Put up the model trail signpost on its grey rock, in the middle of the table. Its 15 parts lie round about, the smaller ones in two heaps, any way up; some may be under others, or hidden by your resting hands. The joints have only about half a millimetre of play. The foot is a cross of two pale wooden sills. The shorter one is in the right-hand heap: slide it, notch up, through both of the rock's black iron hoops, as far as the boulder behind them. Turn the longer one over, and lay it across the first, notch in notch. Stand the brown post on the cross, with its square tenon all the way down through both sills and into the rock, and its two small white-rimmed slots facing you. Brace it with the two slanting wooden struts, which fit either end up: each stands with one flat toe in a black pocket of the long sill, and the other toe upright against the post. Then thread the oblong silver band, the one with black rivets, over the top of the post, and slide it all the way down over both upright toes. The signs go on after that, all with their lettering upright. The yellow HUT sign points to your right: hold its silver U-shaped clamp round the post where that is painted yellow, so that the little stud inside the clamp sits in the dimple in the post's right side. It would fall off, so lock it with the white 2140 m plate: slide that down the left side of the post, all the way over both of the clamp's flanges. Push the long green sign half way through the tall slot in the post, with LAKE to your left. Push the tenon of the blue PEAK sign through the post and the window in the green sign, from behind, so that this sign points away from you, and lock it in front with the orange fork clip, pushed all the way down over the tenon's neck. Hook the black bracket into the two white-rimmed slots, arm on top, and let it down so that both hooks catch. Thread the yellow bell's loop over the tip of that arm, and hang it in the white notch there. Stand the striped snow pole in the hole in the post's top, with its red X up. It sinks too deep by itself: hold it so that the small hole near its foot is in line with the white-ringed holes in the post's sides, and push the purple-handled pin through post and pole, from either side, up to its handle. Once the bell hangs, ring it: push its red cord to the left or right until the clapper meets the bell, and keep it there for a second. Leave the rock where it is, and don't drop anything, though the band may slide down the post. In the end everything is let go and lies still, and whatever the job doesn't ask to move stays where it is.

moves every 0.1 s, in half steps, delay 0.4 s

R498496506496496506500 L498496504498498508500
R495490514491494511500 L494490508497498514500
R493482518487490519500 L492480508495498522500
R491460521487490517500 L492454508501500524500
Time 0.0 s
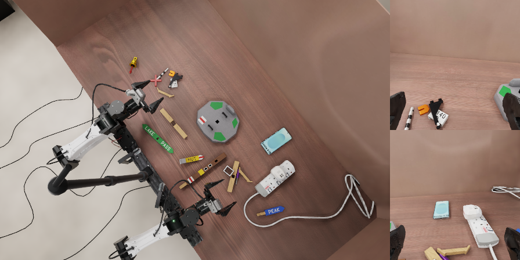C582 R534804229586501550550505414096 L457805337579506561561494421097

R489454525483488519500 L494448508500504530500
R488458529479486521500 L497452510498506534500
R492458529477486521500 L499452510498508534500
R494458528477486521500 L501452512496510534500
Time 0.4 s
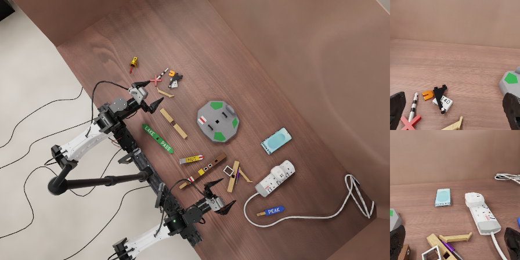C582 R534808230584515551551505414096 L456810339576521561563496423097

R496458530477484521500 L501452514494512534500
R496458532477484521500 L503452518494514532500
R496460534477482519500 L505452520492516531500
R494462536477482519500 L507454520490516529500
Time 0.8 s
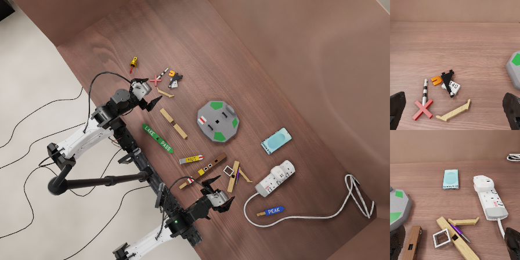C582 R532807234575538553556504418096 L454809340569544558562504422097

R494464536477482519500 L509456524487518527500
R496464538477482519500 L509458526485518527500
R498462536477482517500 L510458528485518523500
R498462536479482515500 L512460527487518519500
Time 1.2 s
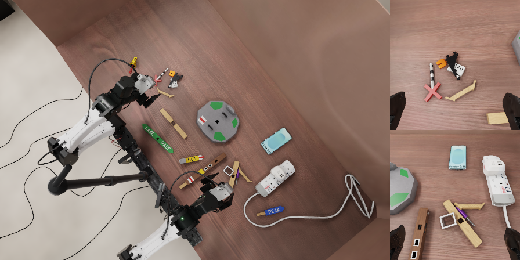C582 R530806237562561550561502421096 L452808342557566548558508419097

R502464530488486507500 L513458521494516508500
R504470528490488505500 L513462519496514504500
R499472524490488507500 L509468518492512504500
R501474526490488507500 L509470520494510502500
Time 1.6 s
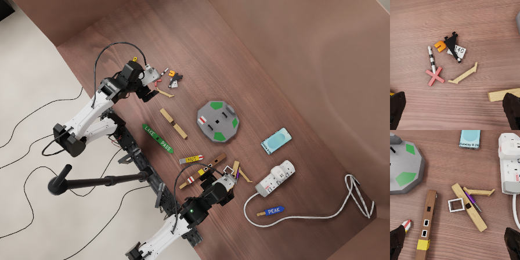C582 R528805241545579542567501426096 L451807345544584532551506414097

R503474524492488504500 L511472519494510500500
R501476524492488504500 L511472515494510500500
R501476524492488504500 L513474513498510498500
R501478526492488504500 L513474511502508496500
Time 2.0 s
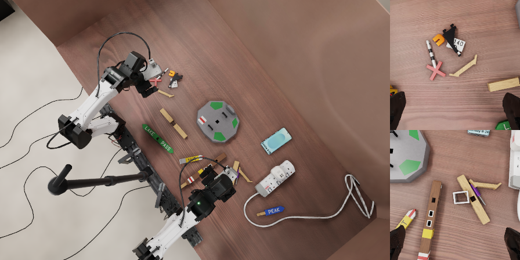C582 R527805244535586536571501429096 L451806347537590522547502412097

R503478522498490500500 L510474507506506494500
R505478518502492496500 L511474509506504492500
R503478514504494496500 L510474507506504492500
R503478514504494496500 L510474507506502492500
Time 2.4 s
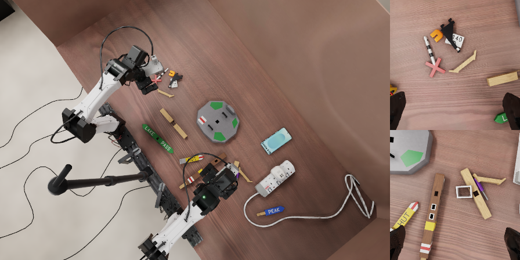C582 R526804245527591531573501432096 L451806349534593516544499410097

R505478514504494496500 L508480506504502494500
R505480516504494496500 L504488504
R503486512504496496500 L502492502
R500492508
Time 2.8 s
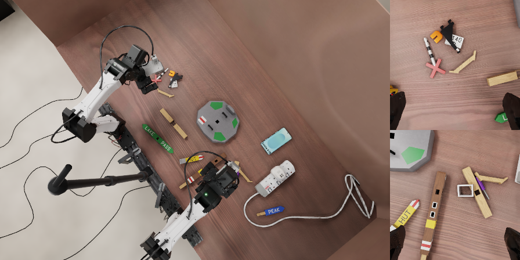C582 R526804246526592529574501433096 L452804349535592516543499410097

R500496504
R502496504
hold
hold
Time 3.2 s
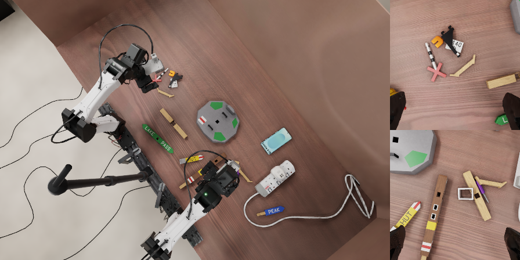C582 R526802247527591531575500434096 L453802350537591517543499410097

hold
R502508500496494498460
R502518498490488499460
R502532496482480497467
R504544496476472497485
R508544496474466493493
R512544495471460490500
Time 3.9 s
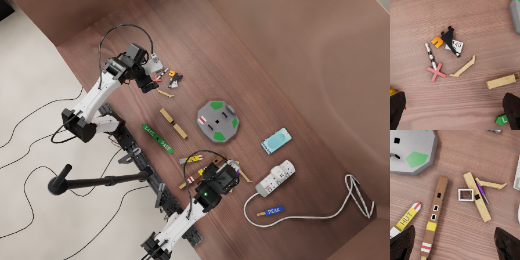C582 R526802248527591531576500436067 L453802350537591517543499409097

R512542495471456490500
R512544493469454490500
R512544493469454490500
R512542493469454490500
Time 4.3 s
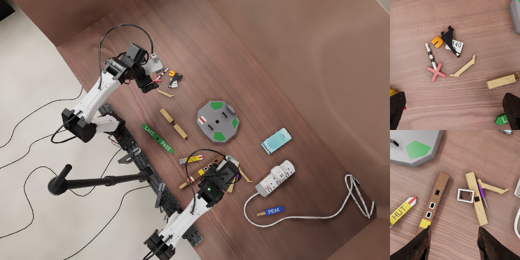C582 R527806249524593528585494448043 L453802350537591517543499409097

R512542491469454490500
R512542491469452490500
R512542491469452492500
R509544489467452492500
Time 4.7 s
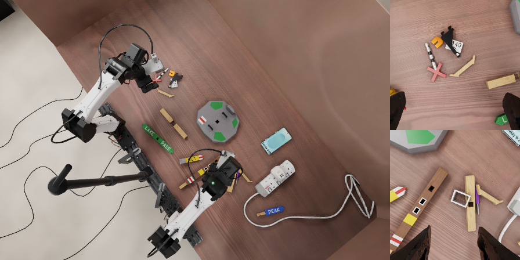C582 R529810251523595522594485470043 L453802350537591517543499409097

R507544490468452494500
R507544490470452494500
R509544489470452494500
R507544488470452496500
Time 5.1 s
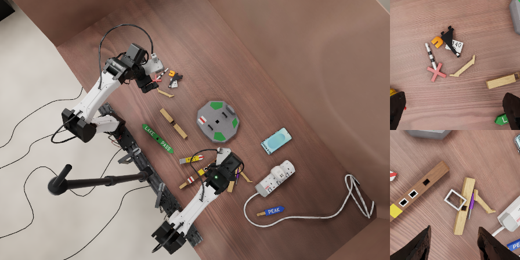C582 R531815252522596516597478495043 L453802350537591517543499409097

R505546486468450498500
R505546486468450498500
R503546486468450498500
R503546484468450498500
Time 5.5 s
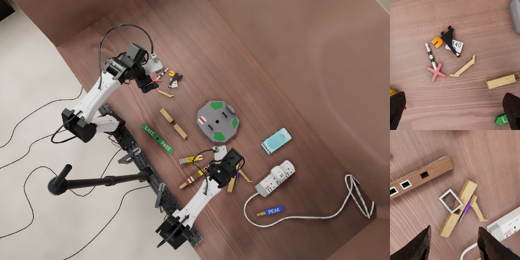C582 R533820253522597510595476522043 L453802350537591517543499409097

R503546482468452500500
R501546480468452502500
R501548480470458502500
R501546480474464501500
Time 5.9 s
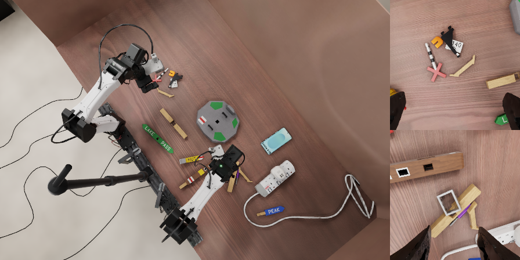C582 R534825254522598504586479547043 L453802350537591517543499409097

R499540478478474501500
R497540474480482503500
R494540472484488503500
R494540472484492503500
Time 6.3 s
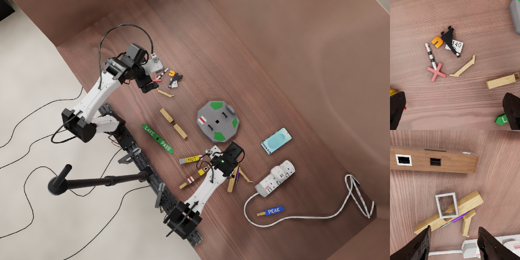C582 R535830254522598499572485567043 L453802350537591517543499409097

R494540470484494503500
R496540472486494503500
R494538470486496503500
R492532470486498505500
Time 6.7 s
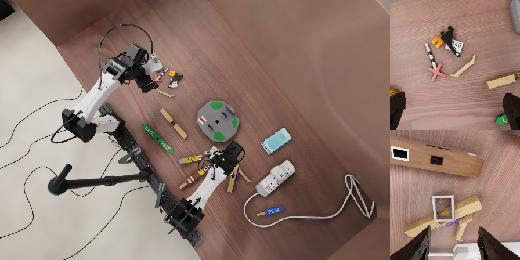C582 R536833254522597497565487575043 L453802350537591517543499409097

R492528470488500503500
R492524470488500503500
R492522470488502503500
R492520470488502503500
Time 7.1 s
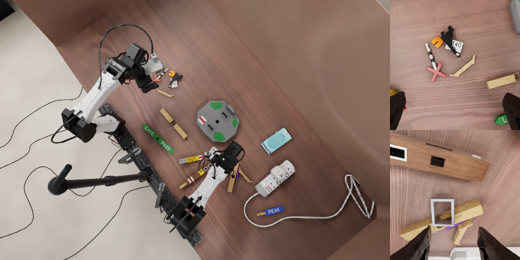C582 R536836254523597497563488577043 L453802350537591517543499409097

R492520470488502503500
R495518476490502503500
R497512484494502502500
R497506490
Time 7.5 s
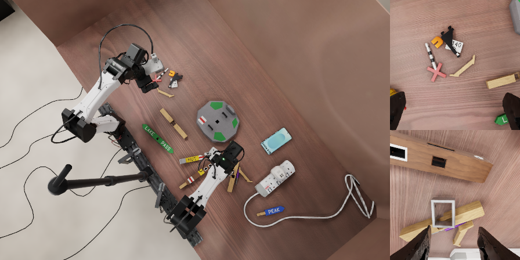C582 R536837254523597496562489578043 L453802350537591517543499409097

R500502494
hold
hold
hold
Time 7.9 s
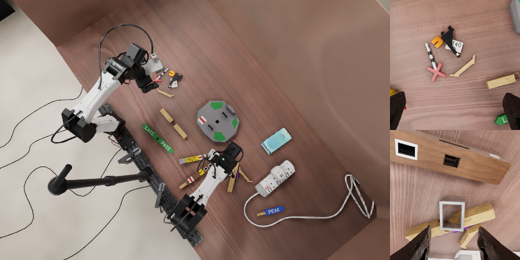C582 R535839252522597492562492578043 L453802350537591517543499409097

R504488500506498494500
R506478502513496489500
R504480502511494487500
R506482504511494489500
R504496502506496494500
R502498500504496496500
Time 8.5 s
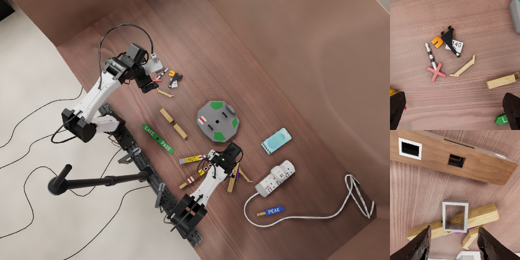C582 R535840251522597492562493578043 L453802350537591517543499409097

R504492502506498496500
R506488504506498496500
R506486506506500496500
R506484508506500496500
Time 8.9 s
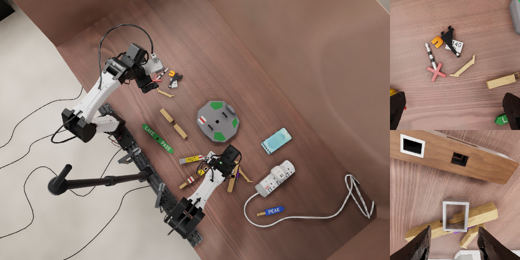C582 R535840250525597495560489579043 L453802350537591517543499409097

R506484508506500494500
R504484508506500496500
R504488506
R502496502
